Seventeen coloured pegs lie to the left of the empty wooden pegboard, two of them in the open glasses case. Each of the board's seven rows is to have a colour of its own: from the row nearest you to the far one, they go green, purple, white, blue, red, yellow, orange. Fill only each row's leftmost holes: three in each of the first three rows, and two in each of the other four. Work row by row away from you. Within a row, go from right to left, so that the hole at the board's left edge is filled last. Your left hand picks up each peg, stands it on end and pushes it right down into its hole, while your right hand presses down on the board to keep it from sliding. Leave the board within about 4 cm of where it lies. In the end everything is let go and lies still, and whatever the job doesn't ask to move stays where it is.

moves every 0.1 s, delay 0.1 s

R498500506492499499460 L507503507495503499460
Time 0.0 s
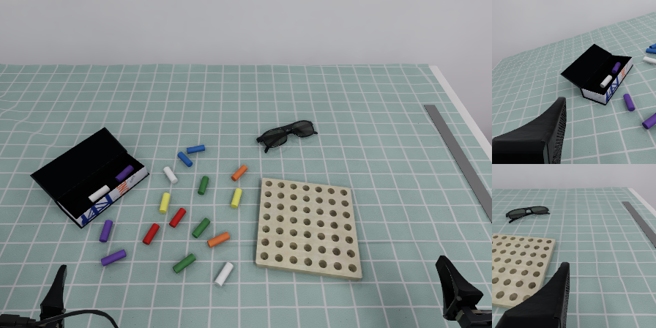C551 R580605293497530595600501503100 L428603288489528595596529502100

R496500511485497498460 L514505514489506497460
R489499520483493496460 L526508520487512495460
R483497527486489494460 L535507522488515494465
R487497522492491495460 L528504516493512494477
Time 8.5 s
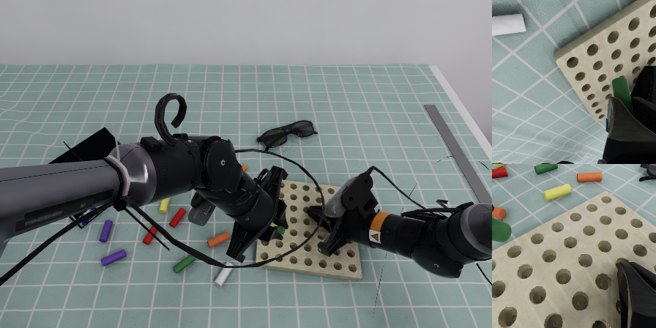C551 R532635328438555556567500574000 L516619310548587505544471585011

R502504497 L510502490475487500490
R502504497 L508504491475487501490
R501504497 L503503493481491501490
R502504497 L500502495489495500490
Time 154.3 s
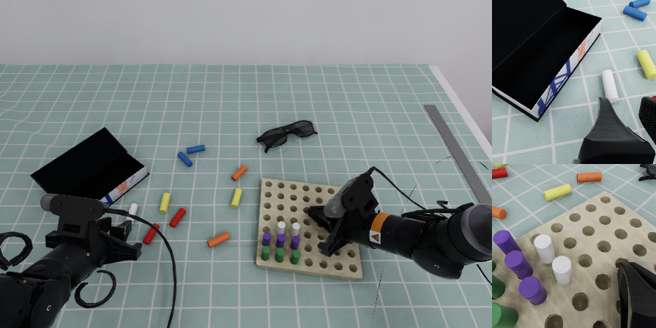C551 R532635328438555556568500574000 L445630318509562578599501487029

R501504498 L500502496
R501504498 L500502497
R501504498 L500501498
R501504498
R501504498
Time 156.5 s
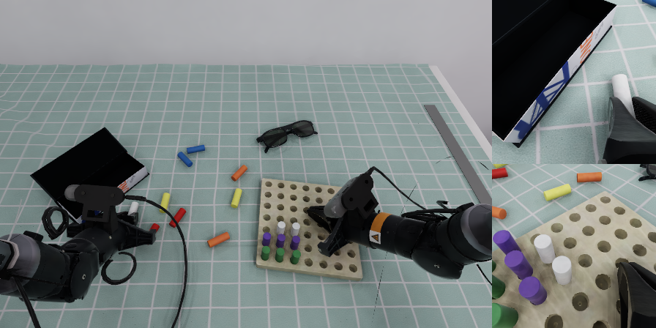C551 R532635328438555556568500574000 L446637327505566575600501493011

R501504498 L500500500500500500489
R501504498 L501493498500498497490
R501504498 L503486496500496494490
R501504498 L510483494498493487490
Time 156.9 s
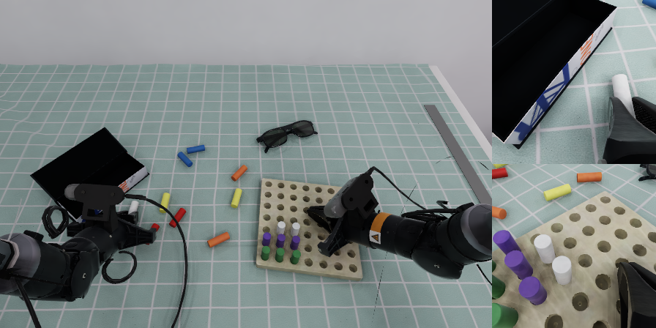C551 R532635328438555556568500574000 L447636327505566575600499494011

R501504498 L515484494495490482490
R501504498 L521487494492489479490
R501504498 L524488496491489478490
R501504498 L526488496489489478490
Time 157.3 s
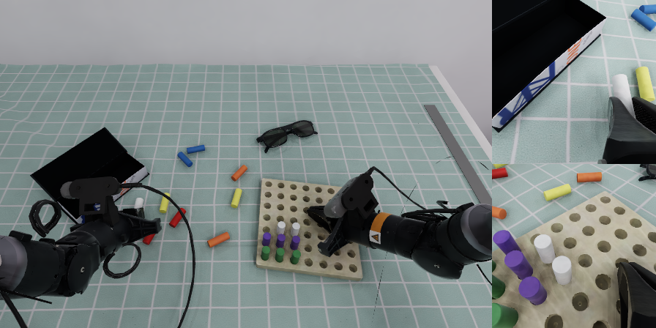C551 R532635328438555556568500574000 L452632326511569572598480505011

R501504498 L527488496489489479490
R501504498 L529489495488489480490
R501504498 L529490495487489480490
R501504498 L529490495486489480490
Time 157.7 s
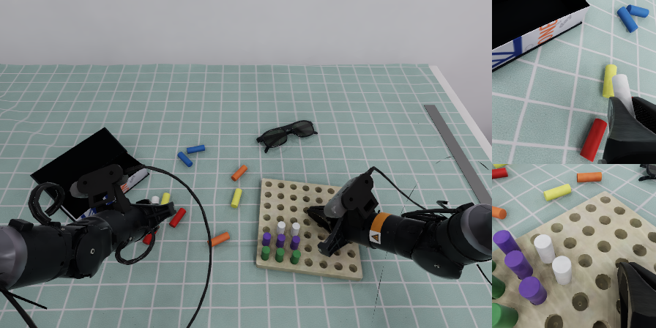C551 R532635328438555556568500574000 L462629325518574565590461520011

R501504498 L529490495485488481490
R501504498 L530490495485489482490
R501504498 L530490495484490483490
R501504498 L530491495483489483490
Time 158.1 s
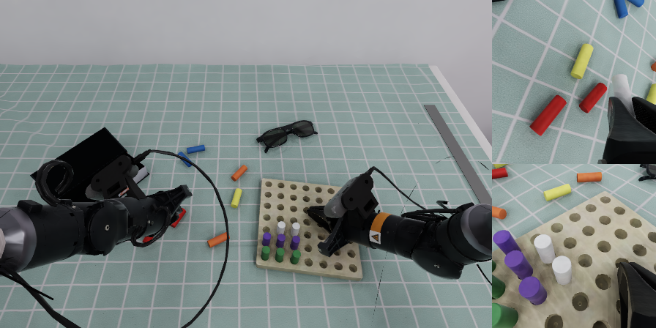C551 R532635328438555556568500574000 L471626324526579556577448537011

R501504498 L530492495482489484490
R501504498 L529494494481489485490
R501504498 L529496493480489486490
R501504498 L529496493479489487490
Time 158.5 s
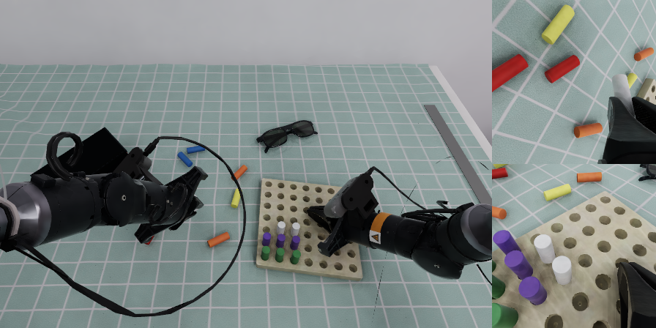C551 R532635328438555556568500574000 L481623324534583545562444555011

R501504498 L529496493478489488490
R501504498 L529496493478489489490
R501504498 L528496493478489490490
R501504498 L528497492477489491490
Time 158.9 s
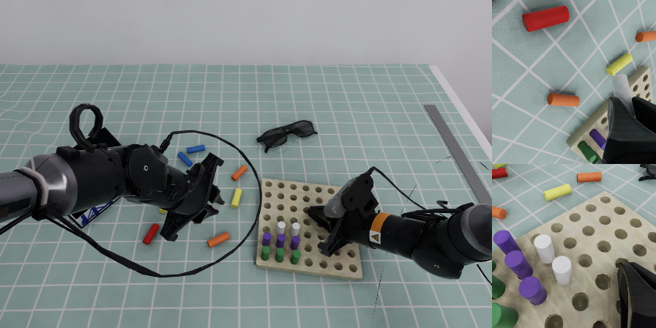C551 R532635328438555556568500574000 L490621324541586531548451573011

R501504498 L528497492477489491490
R501504498 L527498492476490492490
R501504498 L527498492476490493490
R501504498 L525499491475490495490
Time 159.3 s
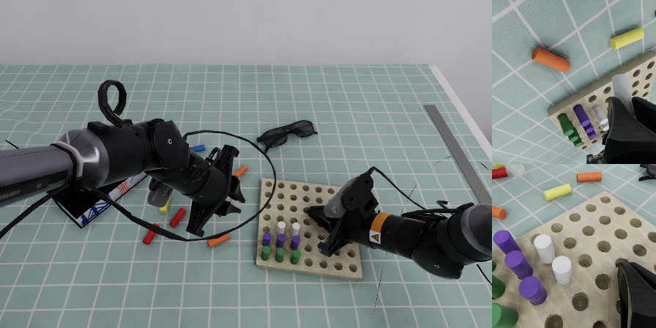C551 R532635328438555556568500574000 L500620323546587515534466588011

R501504498 L524499491475490495490
R501504498 L521501491475490497490
R501504498 L518503490475490498490
R501504498 L511503491482494499490
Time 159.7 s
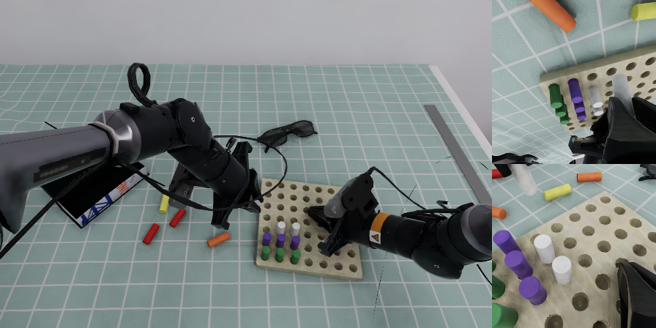C551 R532635328438555556568500574000 L507621323550587499523488597011

R501504498 L505502492489497499490
R501504498 L501501494495499500490
R501504498 L500500496497499500490
R501504498 L502504495
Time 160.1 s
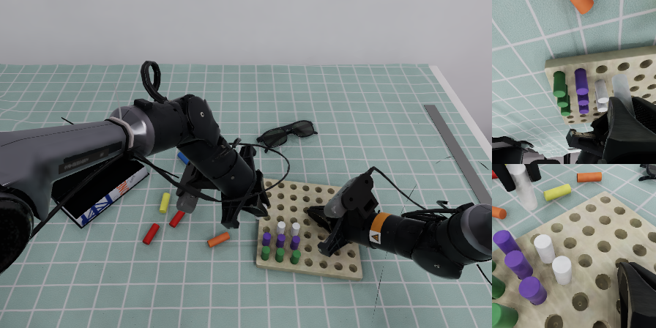C551 R532635328438555556568500574000 L508621322550586494520495598011

R502504498 L503507495
R501504498 L504509495
R501504498 L503507496
R502504498 L502507495
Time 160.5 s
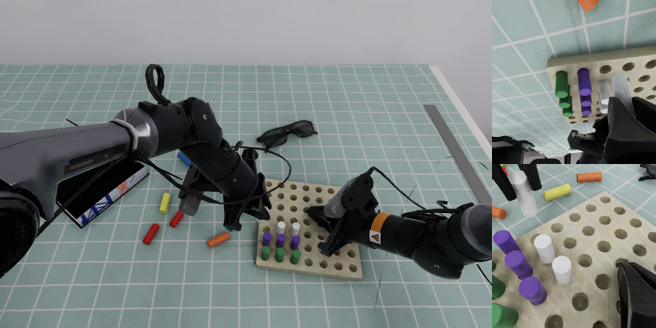C551 R532635328438555556568500574000 L510623321550586493520497598011

R501504498 L502508496
R501504498 L503510495
R501504498 L502510496
R501504498 L501508496
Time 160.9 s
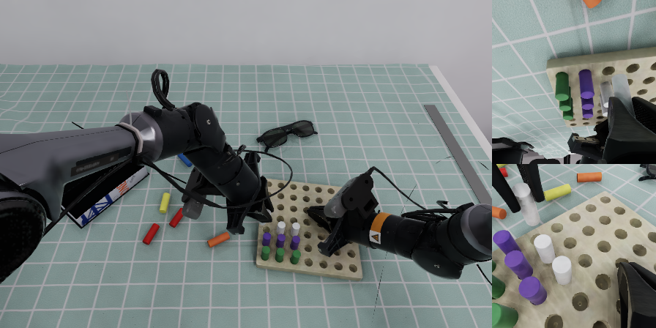C551 R532635328438555556568500574000 L511625320550586493519497598011

R501504498 L500505497
R501504498 L499503497
R501504498 L499503497
R501504498 L499503497
R501504498 L499503497
R501504498 L499502497
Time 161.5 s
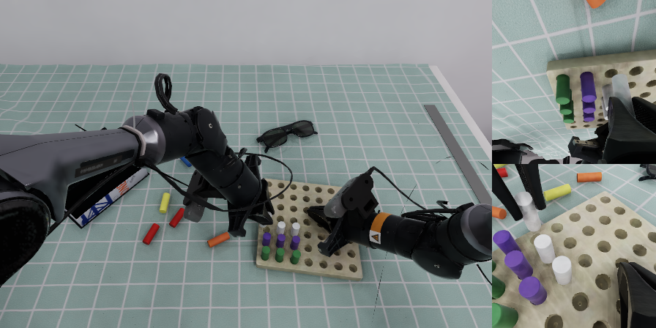C551 R532635328438555556568500574000 L511626320550586493519497598011

R501504498
R501504498
R501504498
R501504498
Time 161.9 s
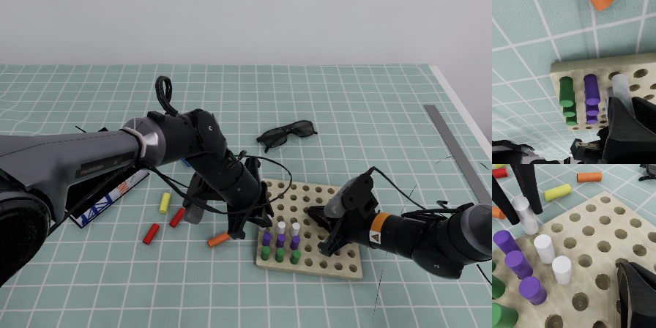C551 R532635328438555556568500574000 L511626319550586492519498598011

R501504498 L502501500
R501504498 L503503500
R501504498 L502505500
R501504498 L502507500499501501490
R501504498 L501507499
R501504498 L502506499
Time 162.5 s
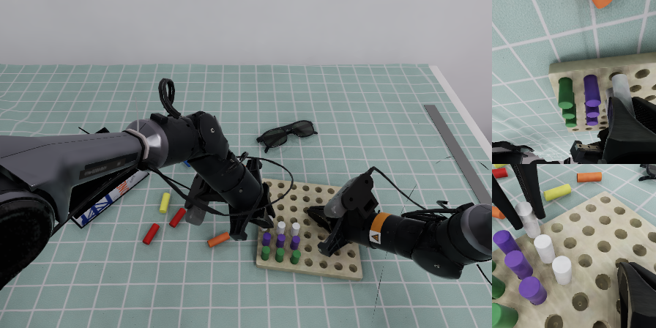C551 R532635328438555556568500574000 L511628319550586492520498598011

R501504498 L502503500
R501504498 L501503500
R501504498 L501504500
R501504498 L501505500499501501490
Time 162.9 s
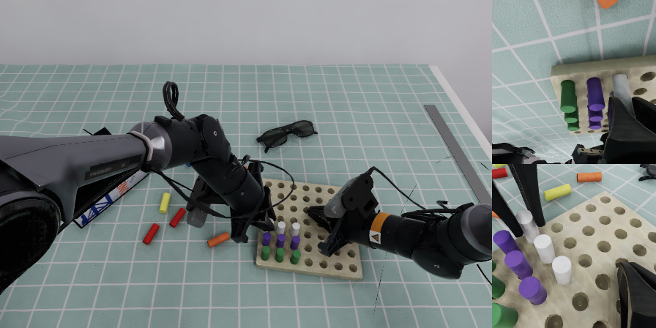C551 R532635328438555556568500574000 L512629319550586492520498598011

R501504498 L501506498
R501504498 L500507498
R501504498 L499508499
R501504498 L498507500498500499490
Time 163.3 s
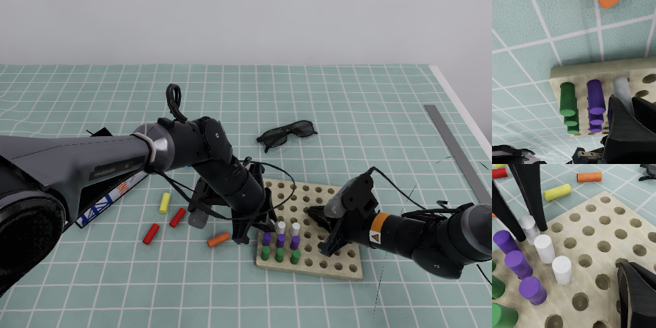C551 R532635328438555556568501574000 L512630318549587491521499598011

R501504498 L497506500497499494490
R501504498 L496506501497498489490
R501504498 L496505501495499487490
R501504498 L497504502494500488490
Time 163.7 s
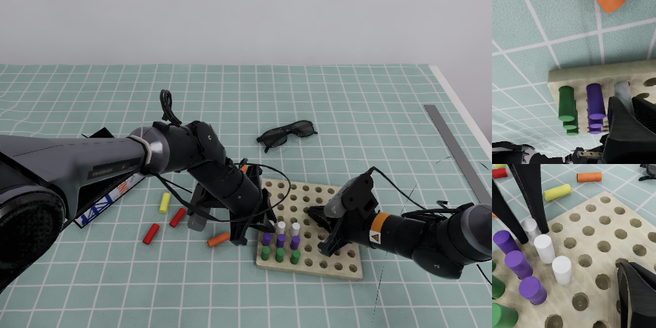C551 R532635328438555556568501574000 L512631319557581490519498598011

R501504498 L497502502495500492490
R501504498 L497502501497500496490
R501504498 L497502501
R501504498 L497502500
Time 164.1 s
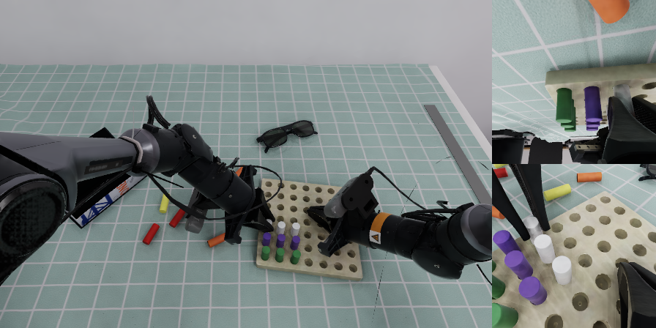C551 R532635328438555556568501574000 L512631319563577488520499598011

R501504498 L498502500
R501504498 L498502500
R501504498 L498502499
R501504498 L499502499
R501504498 L499502499
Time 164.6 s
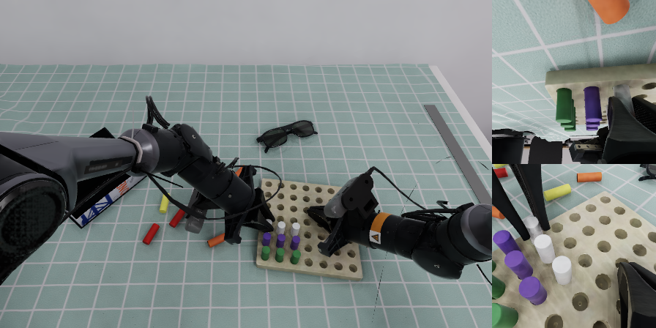C551 R532635328438555556568501574000 L512631319563577488519500598011

R501504498 L499502499
R501504498 L499502499499500501514
R501504498 L499502499500500501510
R501504498 L499501499500500501507
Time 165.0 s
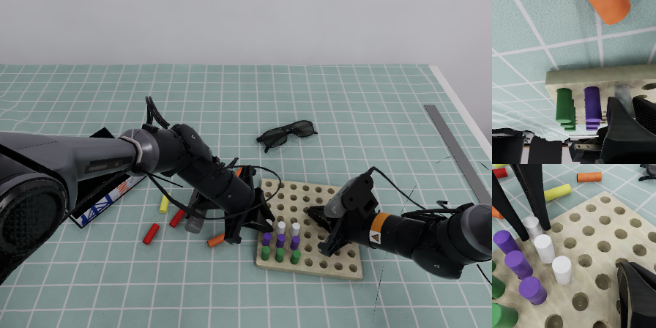C551 R532635328438555556568501574000 L512632319563577487519501598021

R501504498
R501504498 L500497501
R501504498 L500497501
R501504498 L494487503
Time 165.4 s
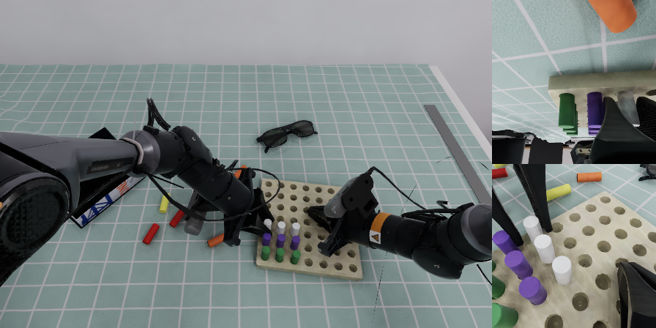C551 R532635328438555556568501574000 L511633319562577487520501598021

R501504498 L488477504
R501504498 L484476507505504504500
R501504498 L484481510509508509500
R501504498 L484487514513510514500
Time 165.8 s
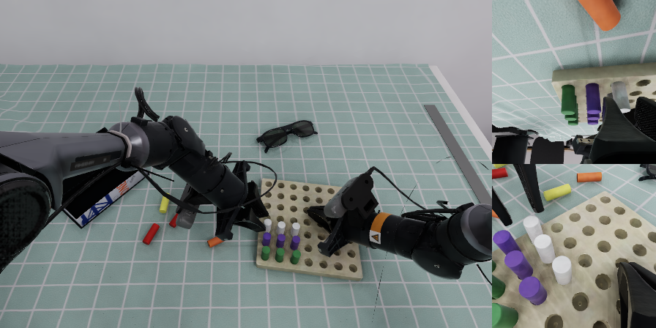C551 R532635328438555556568501574000 L507628320559580487523498597021

R501504498 L483490516515510516500
R501504498 L484492517515509517509
R501504498 L485493517515509517509
R501504498 L485494519514509518505
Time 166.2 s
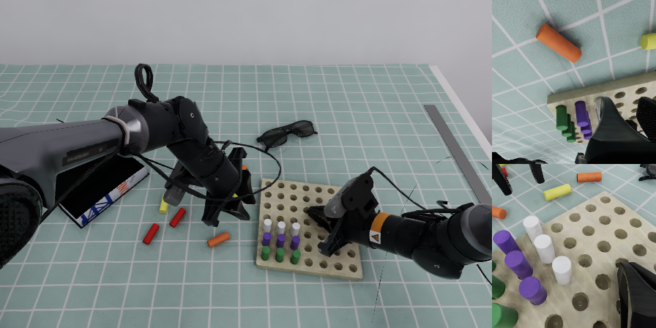C551 R532635328438555556568501574000 L500626326541591495534490593029

R501504498 L485494519514509518500
R501504498 L485495520514508518500
R501504498 L484497520514507519500
R501504498 L484499521514507519500
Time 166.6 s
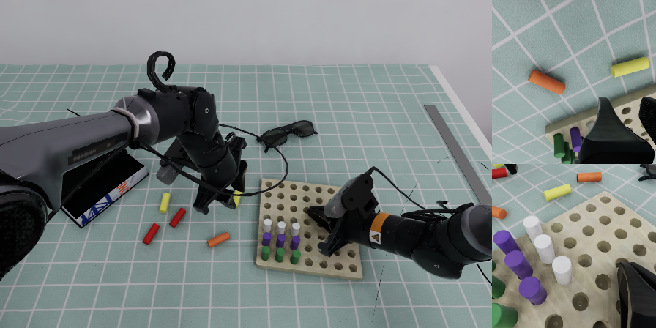C551 R532635328438555556568501574000 L495625332522597506545484588029

R501504498 L484500521514507520500
R501504498 L485501521514506520500
R501504498 L485501521514506520500
R501504498 L485500522513506520500
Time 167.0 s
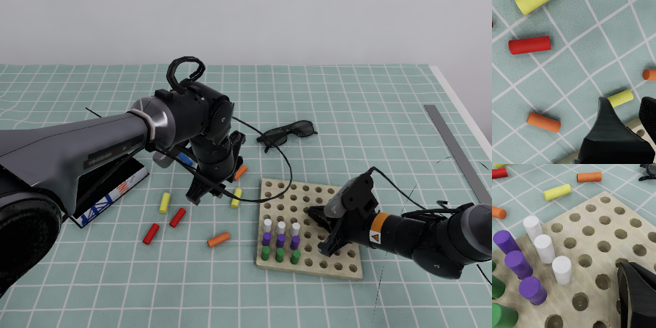C551 R532635328438555556568501574000 L488626338500598519555484582029

R501504498 L485500522513506520500
R501504498 L485500522513506520500
R501504498 L485501522513507520500
R501504498 L486501522513507520500
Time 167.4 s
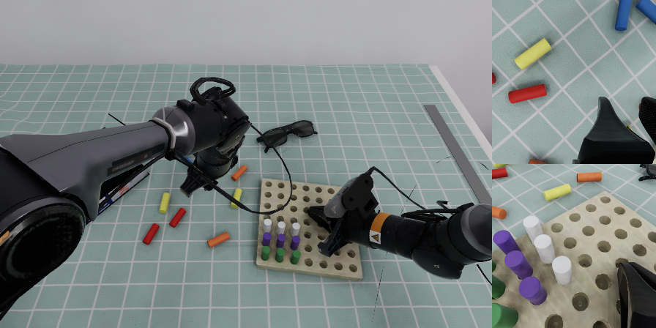C551 R532635328438555556568501574000 L482627344480593532564487576029

R501504498 L487501521513507519500
R501504498 L492500514509505513500
R501504498 L493501511508505512500
R501504498 L493503510507505512500
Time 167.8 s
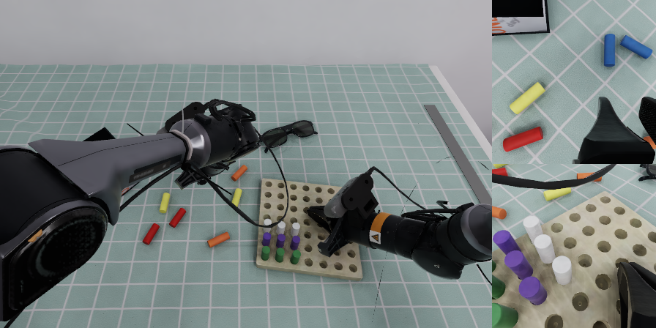C551 R532635328438555556568501574000 L478627350468584544570490570029

R501504498 L493504509506505512500
R501504498 L496503507505504510500
R501504498 L497503505504504509500
R501504498 L497504505504505509500
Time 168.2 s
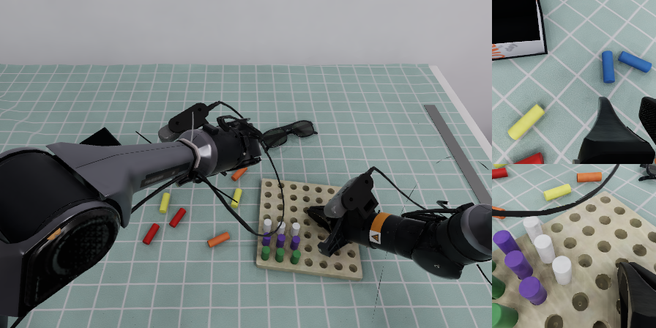C551 R532635328438555556568501574000 L476628353461577550574495567029

R501504498 L497505505504505510500
R501504498 L497505505504505510500
R501504498 L498504504504504508500
R501504498 L500502502502503505500
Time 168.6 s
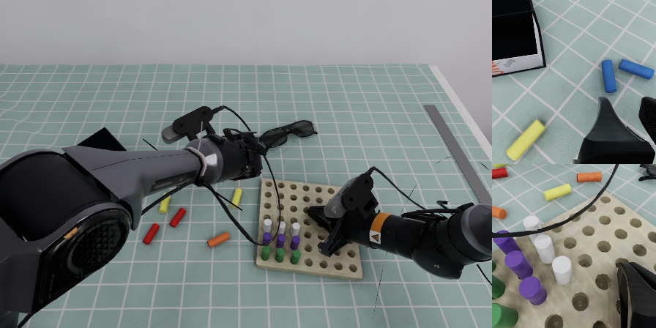C551 R532635328438555556568501574000 L474629354456571555578500563029

R501504498 L501501500501502503500
R501504498 L502501499
R501504498 L502501499
R501504498 L502501499
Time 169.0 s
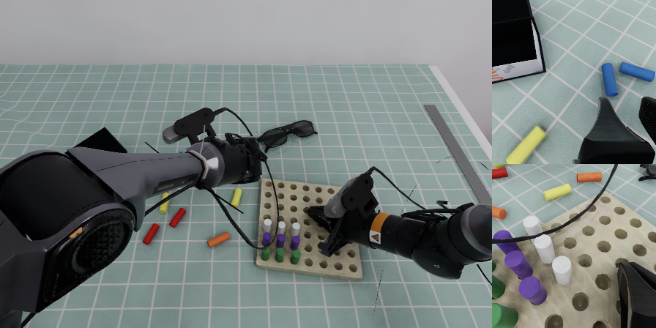C551 R532635328438555556568501574000 L474630355456570556579501562029

R501504498 L502500499
R501504498
R501504498
R501504498
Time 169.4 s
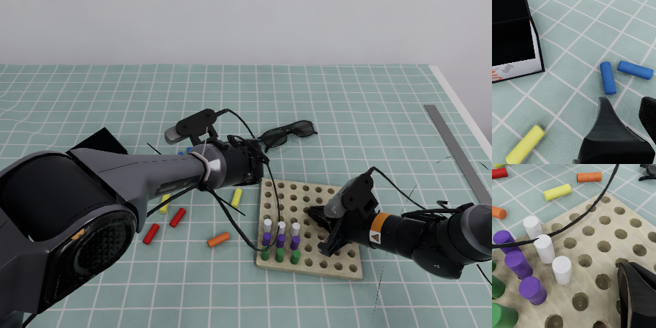C551 R532635328438555556568501574000 L475630354455570556579501561029

R501504498
R501504498 L493505509501497500500
R501504498 L487511517501495500500
R501504498 L483515522501494500500
R501504498 L481516524501494499500
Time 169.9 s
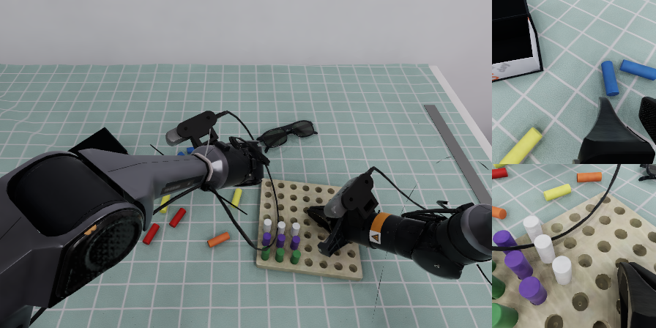C551 R532635328438555556568501574000 L472633357453569555577503563029

R501504498 L486515519500495499500
R501504498 L492513514500497499500
R501504498 L497507509
R501504498 L499502506
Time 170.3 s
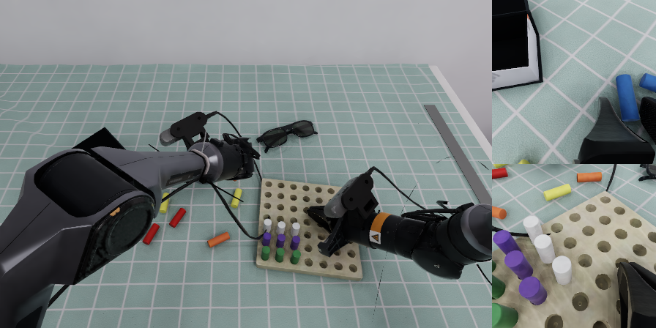C551 R532635328438555556568501574000 L468638361450569552574504567029

R501504498 L500500505
R501504498 L500500505
R501504498 L500500504501500498470
R501504498 L500500503501500499470
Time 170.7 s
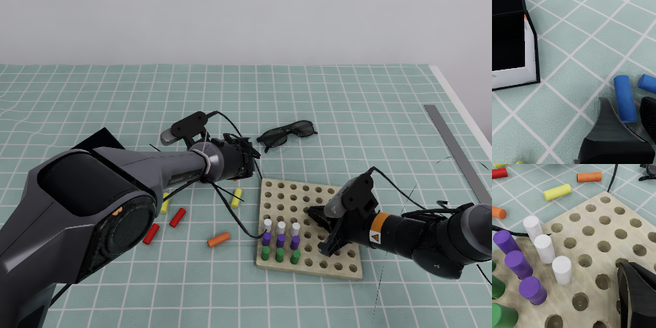C551 R532635328438555556568501574000 L469638361450569552574503567016

R501504498 L500500502500500499484
R501504498 L500500502500500499489
R501504498 L500500501500500500489
R501504498 L500500500500500500489
